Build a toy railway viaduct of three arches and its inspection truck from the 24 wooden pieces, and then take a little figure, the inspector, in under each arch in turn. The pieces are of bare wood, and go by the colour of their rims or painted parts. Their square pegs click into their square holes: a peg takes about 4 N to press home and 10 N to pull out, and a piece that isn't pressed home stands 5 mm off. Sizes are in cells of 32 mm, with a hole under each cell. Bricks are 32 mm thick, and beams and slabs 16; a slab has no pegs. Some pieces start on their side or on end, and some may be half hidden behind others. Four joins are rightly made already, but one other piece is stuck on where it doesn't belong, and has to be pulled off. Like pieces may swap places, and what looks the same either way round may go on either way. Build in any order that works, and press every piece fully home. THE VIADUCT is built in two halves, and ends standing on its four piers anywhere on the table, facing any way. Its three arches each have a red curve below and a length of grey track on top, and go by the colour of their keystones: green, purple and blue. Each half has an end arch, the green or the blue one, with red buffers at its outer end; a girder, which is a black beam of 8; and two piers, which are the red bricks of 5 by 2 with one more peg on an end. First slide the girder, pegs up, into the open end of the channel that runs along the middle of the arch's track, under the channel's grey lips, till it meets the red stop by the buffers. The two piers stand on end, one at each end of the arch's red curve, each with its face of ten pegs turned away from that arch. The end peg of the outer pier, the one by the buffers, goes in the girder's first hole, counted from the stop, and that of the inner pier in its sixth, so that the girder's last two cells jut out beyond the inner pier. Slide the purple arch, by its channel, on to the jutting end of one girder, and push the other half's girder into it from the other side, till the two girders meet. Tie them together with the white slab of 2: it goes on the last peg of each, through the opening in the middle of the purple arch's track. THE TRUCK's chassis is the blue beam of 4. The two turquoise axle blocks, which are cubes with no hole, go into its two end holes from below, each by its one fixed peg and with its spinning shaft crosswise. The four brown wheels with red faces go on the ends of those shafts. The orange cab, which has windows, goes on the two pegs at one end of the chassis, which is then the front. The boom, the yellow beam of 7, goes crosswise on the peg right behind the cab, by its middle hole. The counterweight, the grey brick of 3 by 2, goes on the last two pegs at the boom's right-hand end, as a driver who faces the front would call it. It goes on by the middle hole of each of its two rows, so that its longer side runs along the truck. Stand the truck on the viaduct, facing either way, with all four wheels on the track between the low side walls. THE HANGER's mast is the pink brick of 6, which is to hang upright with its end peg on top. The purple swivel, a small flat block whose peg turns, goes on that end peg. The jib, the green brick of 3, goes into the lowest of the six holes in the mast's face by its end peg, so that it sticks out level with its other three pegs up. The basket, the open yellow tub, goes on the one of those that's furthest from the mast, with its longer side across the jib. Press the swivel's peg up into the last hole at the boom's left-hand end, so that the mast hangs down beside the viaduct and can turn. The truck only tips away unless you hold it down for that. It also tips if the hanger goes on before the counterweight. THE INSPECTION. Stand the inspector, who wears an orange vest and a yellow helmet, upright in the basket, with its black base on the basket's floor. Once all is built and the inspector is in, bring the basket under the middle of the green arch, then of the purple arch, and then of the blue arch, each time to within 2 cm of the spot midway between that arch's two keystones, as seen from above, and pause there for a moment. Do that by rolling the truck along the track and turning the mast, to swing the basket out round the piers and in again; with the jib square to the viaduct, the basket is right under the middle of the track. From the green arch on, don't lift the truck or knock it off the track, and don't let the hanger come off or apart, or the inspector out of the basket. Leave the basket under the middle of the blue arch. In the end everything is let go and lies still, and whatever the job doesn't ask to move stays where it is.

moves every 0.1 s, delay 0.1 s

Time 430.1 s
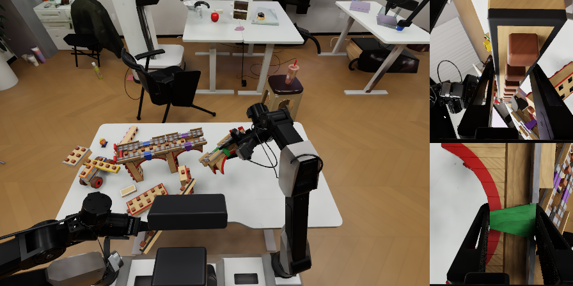C551 R510648355422562492443435550038 L464652291583555510444579525031

R494503493504493503490 L506510506508505505490
R494504492502493503490 L507511507507504505490
R495502493502495502490 L507509506505503504490
R495500495502496502490 L506505505503502502490
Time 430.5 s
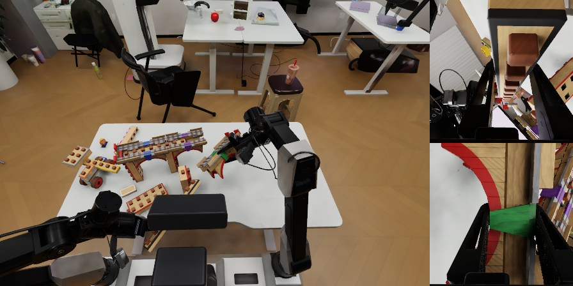C551 R508651352421560486441433544038 L466656293579560510441573535031

R496500495503496502490 L506502506
R496500495502496502490 L506500507
R496499495502496502490 L506500507
R496499495502496502490 L506499507502501500490
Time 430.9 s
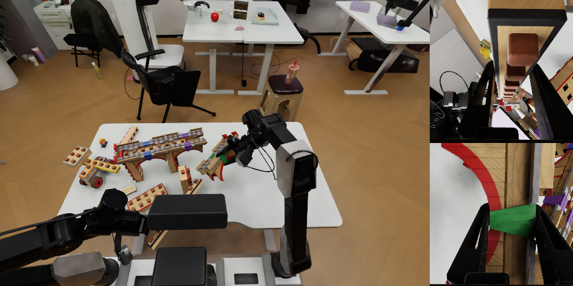C551 R507653351421560483439431540038 L467657295578561510440571536031

R497499496501498502490 L504499505
R498498498 L503498503
R498495499 L502498502
R499494499 L502498501
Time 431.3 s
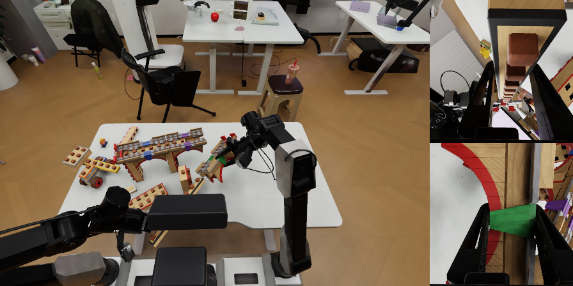C551 R507654350421559481439431539038 L468658296578562510440570538031

R499494499 L501498501
R499494499 L501498501
R499495500 L501499501
R499497500
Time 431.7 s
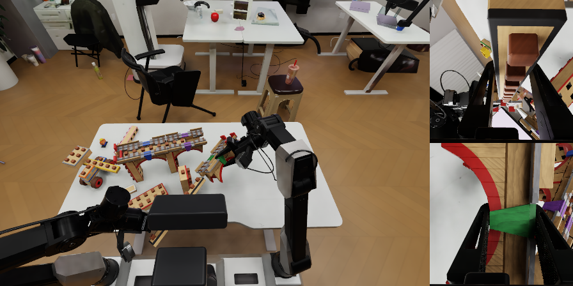C551 R507653350421558482440430539038 L468657296578561510440570538031

hold
hold
hold
L502497503498500500490
L504494505497500501490
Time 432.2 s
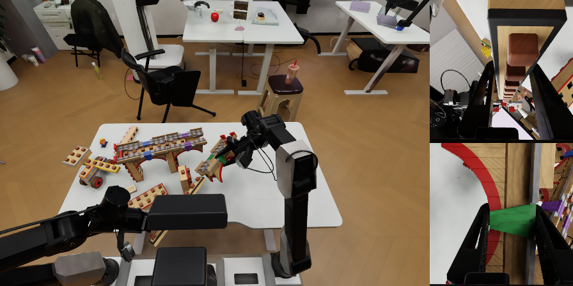C551 R506652350421558482440430538038 L468657297579561510440571538031

L503496505
L501499502
hold
hold
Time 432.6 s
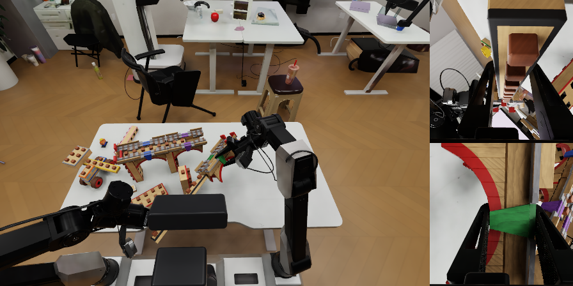C551 R506652350421558482440430538038 L470656298578562509440571537031

hold
hold
L500501500
L500502501501501500490
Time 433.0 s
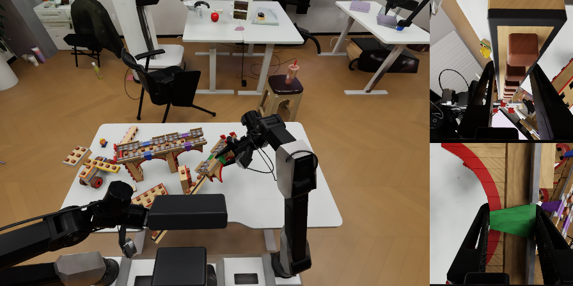C551 R506652350421558482440430538038 L469656298578562509440571536031

L500502502
L501503503501501499490
L504502506
L507501510
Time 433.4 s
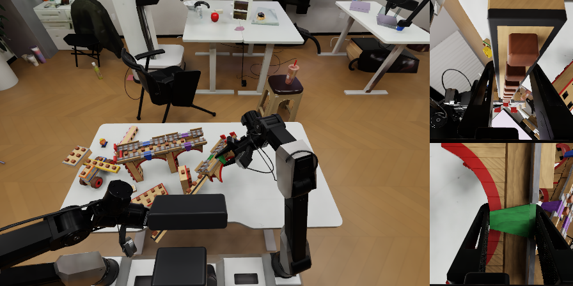C551 R506652350421558482440430538038 L470656299579561508441571539031

L505500509
L502498505
L500498503
L500498503
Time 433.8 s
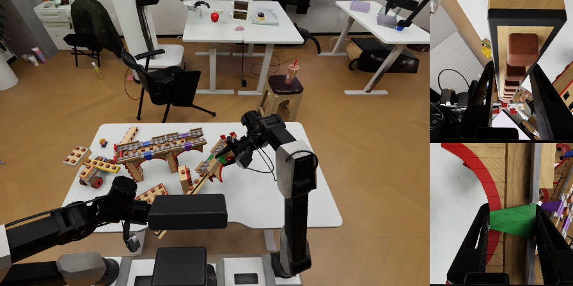C551 R506652350421558482440430538038 L471656301579561508441571538031

L502499506
L505500508
L505500507
L505499506
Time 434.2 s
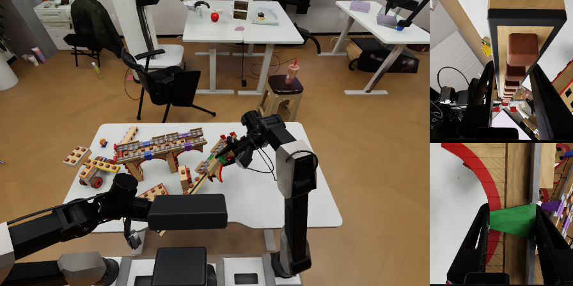C551 R506652350421558482440430538038 L472656303579561508441571538031

L505500507
L505500507
L505500507
L504499505
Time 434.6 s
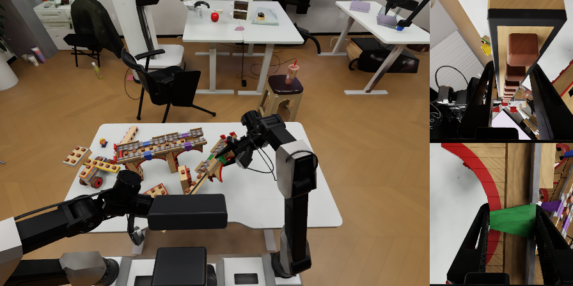C551 R506652350421558482440430538038 L473656306579561508441571538031

L502499503
hold
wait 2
L504500506
R500501499 L508499511
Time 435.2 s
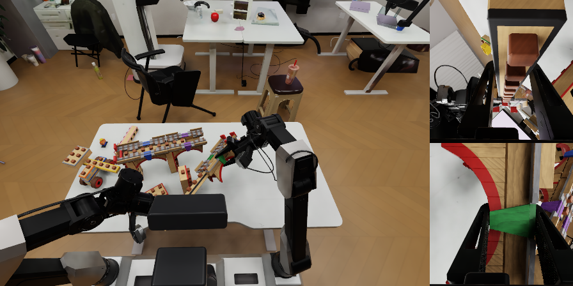C551 R506652350421558482440430538038 L474656307579561508441571539031

L510499514501499500490
R499500499499499500490 L510499514
L510498515
L510498515
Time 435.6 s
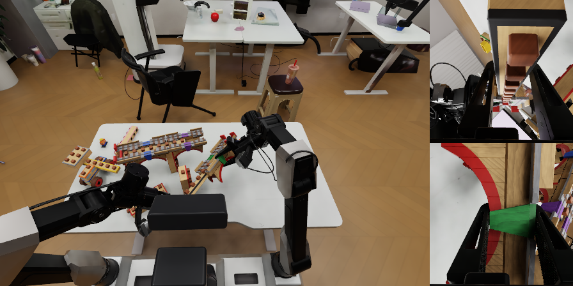C551 R506652349421558482440430538038 L477656312578561508441571538031

L509499513500499500490
L506499508
L505499507
L505499506
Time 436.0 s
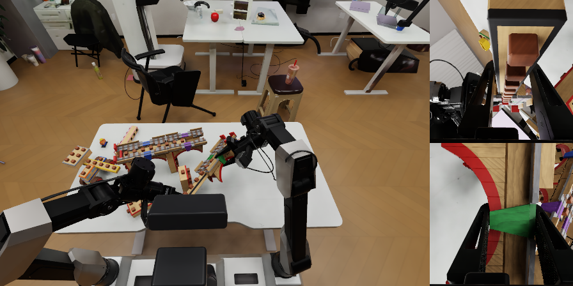C551 R506652350421558481440430538038 L480656316578562509440571538031

L505498507
L505498508500499500490
L505498508
L505498508
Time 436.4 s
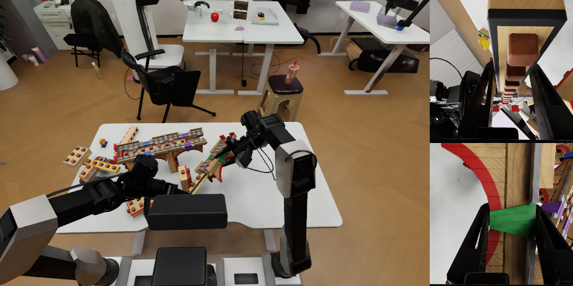C551 R506652349421558481440430538038 L482655318578562509440571537031

L503499505
L501500502
hold
hold
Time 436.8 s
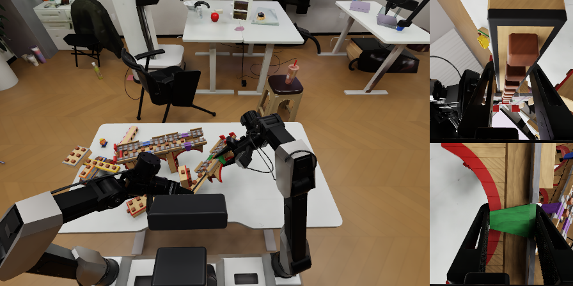C551 R506652349421558481440430538038 L483655320578562509440571537031

L504500507
L509500513
L512499518
L513499519
L512499519
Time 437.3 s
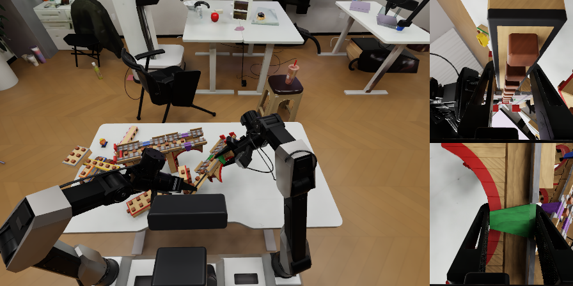C551 R506652349421558481440430538038 L487656325578562509439571537031

L512500518
L512500517
L512500518
L507500511
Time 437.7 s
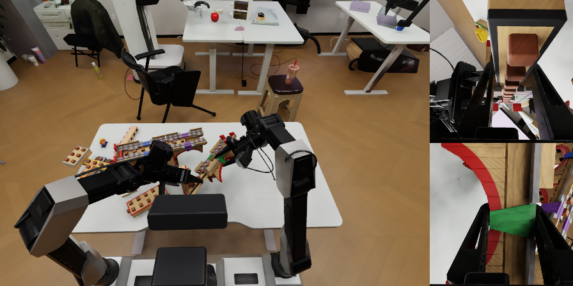C551 R506652349421558481440430538038 L490656331578562509440571537031

L506500509
L506500510
L507499511
L505499507
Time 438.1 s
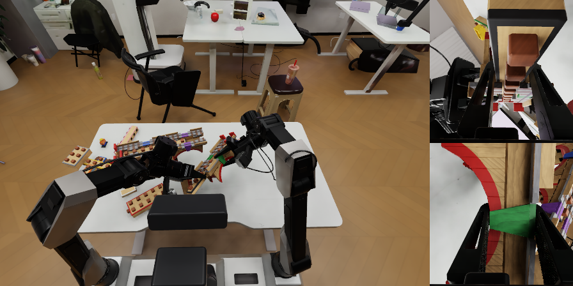C551 R506652349421558481440430538038 L493656335578562509440571537031

R500500498 L502499505
R498499496499499501490 L502497506502500500490
R498498495 L502495507503499499490
R497498493498498501490 L502495507503499498490
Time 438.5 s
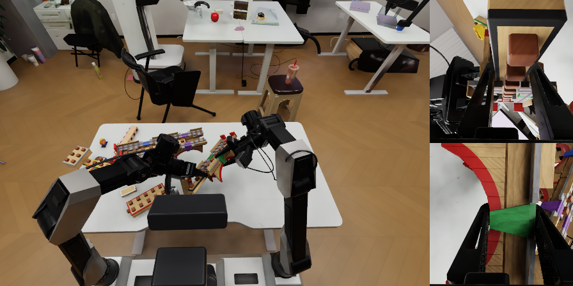C551 R506652350420558482440430538038 L494656336578562508439570537031

R498499495499499500490 L502496504502499499490
R499500498500500500490 L501497501501500499490
R500500500 L501498500
L501498501
hold
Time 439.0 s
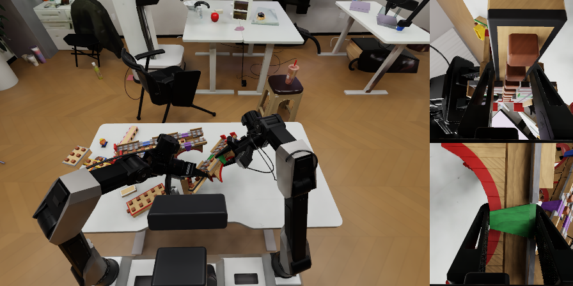C551 R506653350420558482440430538038 L494656336578562508440570537031

L501499501
L501499501
L501498501
L501498501
L501498501
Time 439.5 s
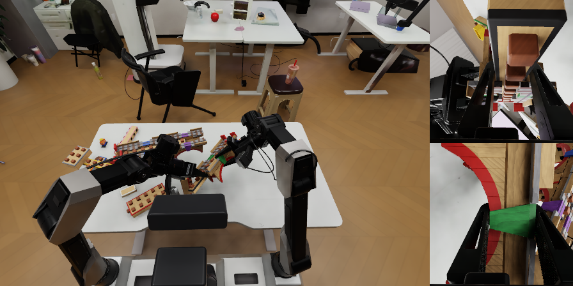C551 R507653350421558482440430538038 L494656336578562508440571537031

L501498501
L501499501
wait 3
L501499501500500500514
L501499501500500500512
L500499500500500500509
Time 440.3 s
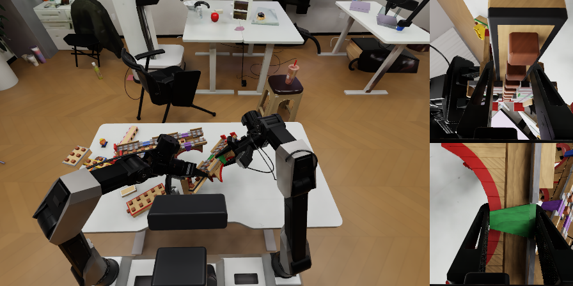C551 R507653350420558482440430539038 L494656336578562508440571537037

hold
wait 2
L493497500
L486492499
L477485498497499500465
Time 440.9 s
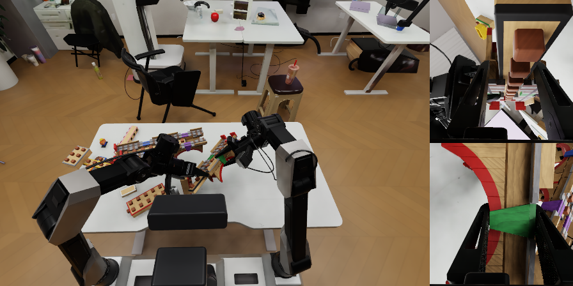C551 R506653350420558481440430539038 L493655337578562509440571538042

L472481495494498500465
R502500503 L477488497489494500479
R502500504 L485496499485490500500
R501500503 L491502500483489499500
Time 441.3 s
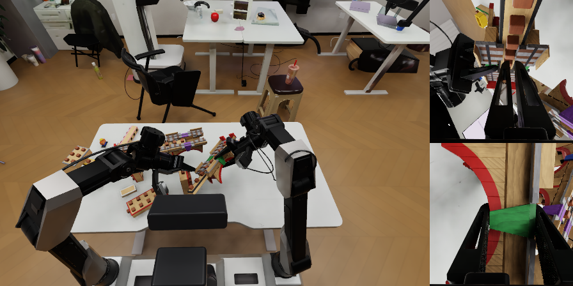C551 R506653349421557480440430539038 L485647338579560511439574528004

R501500502 L492503500482489499500
R501500502 L491503501482489499500
L491503501483490499500
L491504500483490499500
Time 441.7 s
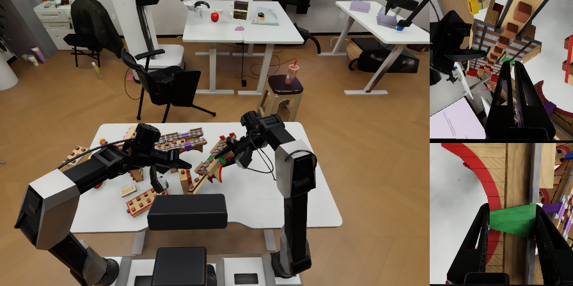C551 R506653349421558481440430539038 L482646340580559512440580501004

L492503500482489499500
L492503500482489499500
L492503500483489499500
L491504500483489499500
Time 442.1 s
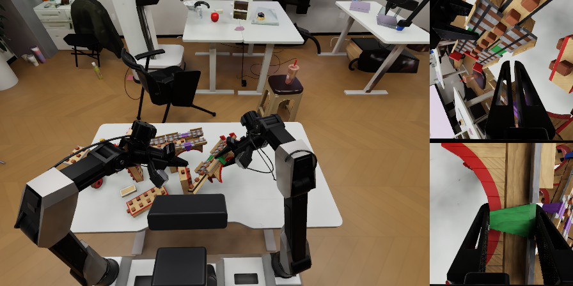C551 R506653349421558481440430539038 L478645342580558514446580474004

L491503500483490499500
L491503499482490498500
L492503499482489498500
L492503499482489498500
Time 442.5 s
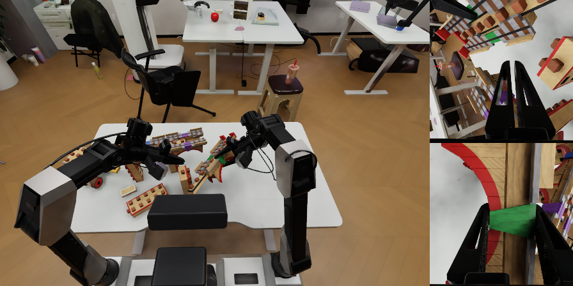C551 R506653349421558481440430538038 L475645344581557516458573446004

L492502499483489498500
L491503499483489498500
L492503498483490498500
L492502498483490498500
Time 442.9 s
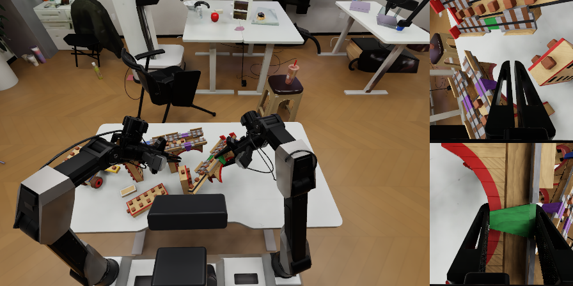C551 R506653349421558481440430538038 L472644346581556518471564428004

L492502498482489498500
L492502498482489498500
L492502498483489497500
L492502498483489497500
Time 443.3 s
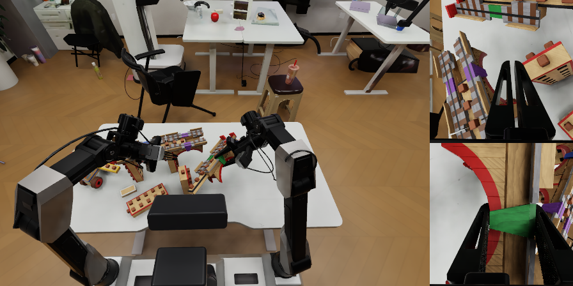C551 R506653349421558481440430538038 L469643347580556520489548413004

L492502498483490497500
L492502497482490497500
L492502498482489497500
R506488494502504501490 L492502498482489497500
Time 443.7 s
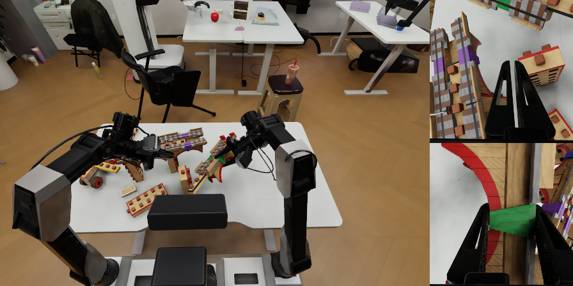C551 R506653349421558481440430538038 L466642349580555522507529405004

R512477488503509502490 L492502497483490497500
R517469481505512503490 L493502497484491497500
R518469477506513503490 L494502496485492498500
R515476478505511503490 L496502496487493498500
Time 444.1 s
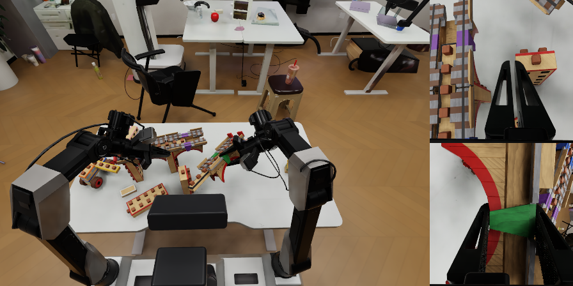C551 R511645346417556494447427543038 L463641350580555525523510403004

R511481476507512504490 L495501496486492497500
R508485474509514505490 L494501496484490496500
R498493472511511505490 L492501497483490496500
R488500475512507505490 L493501496483490496500
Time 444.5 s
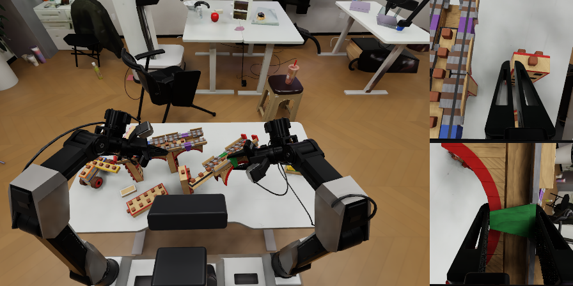C551 R515637338415550516461420545038 L460640351579555527537491407004

R480508478512504505490 L493500497483489496500
R477510481513503505490 L493500496482490496500
R473501483516501506490 L493500496482490496500
R470493484518500508490 L493501497483489496500
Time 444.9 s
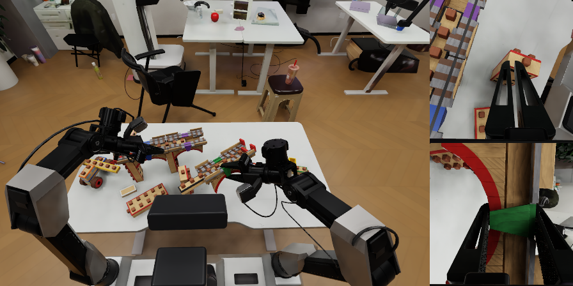C551 R508639331414540531471410534038 L457639351579555529550470419004

R469482487518499510490 L494501497483490496500
R470477488516498510490 L494500496483490496500
R480482492511498507490 L496501496488494497500
R480481493510498508490 L496502495489495497500
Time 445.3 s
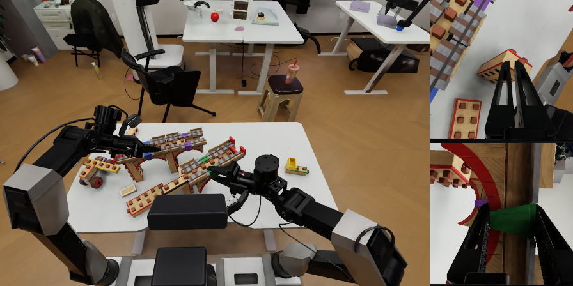C551 R497633327410521538482402513038 L455637352578555531559453434004

R476477494511500510490 L496501495486493496500
R477478493510499509490 L496501495488494497500
R474484495507500508490 L497501496489494497500
R468487500507503508490 L497501496487493497500
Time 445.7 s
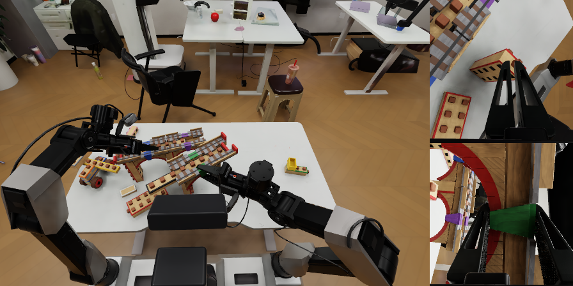C551 R489625325408506539494400501038 L453637353577555532562443447004

R463488500507503508490 L496501495487494497500
R463498503504503506490 L496501495488494497500
R465505506501504504490 L496501496488493496500
R465512509499505502490 L497501496487494496500
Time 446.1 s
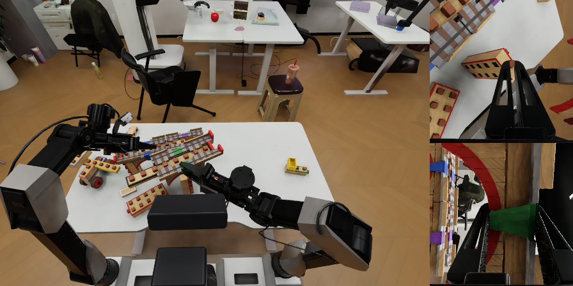C551 R476624326411496545502400495038 L451636353577555533564433462004

R477507504500503502490 L498502495491497498500
R479509504500503502490 L499502495492497498500
R478512506499505502490 L498502495491496497500
R472520507498506500490 L498501495490496497500
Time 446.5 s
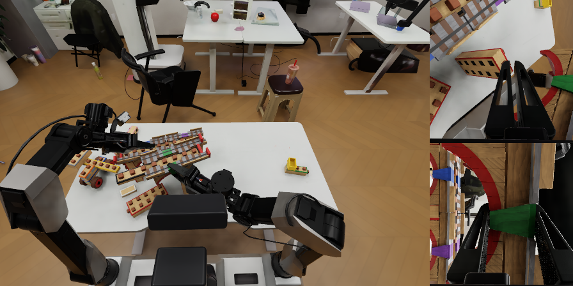C551 R466629329414496550502400496038 L450635354576555534564428473004

R480515504499504500490 L499502495492498498500
R482514503500503501490 L500502494495500499500
R481515504500505501490 L501504495496500500500
R477522504499505500490 L502504494496501500500
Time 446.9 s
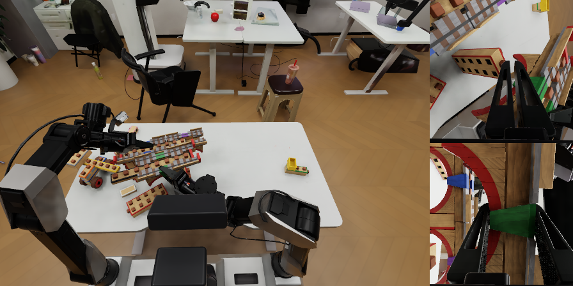C551 R458638331417499556500400498038 L449634354576555534563426479004

R483517501499503500490 L502503494497501499500
R488513501499503501490 L502503494496501499500
R491509501500503502490 L501503495
R491511501500503501490 L501501497
